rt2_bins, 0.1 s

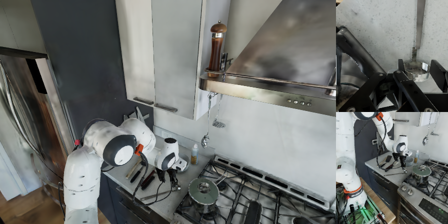R 521 -11 101, 3 -3 -100, 52 85 -1, 44. Camera -64 -490 988, 67 60 -44, 66 -75 0

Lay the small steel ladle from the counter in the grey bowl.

0 128 129 126 128 129 129 128
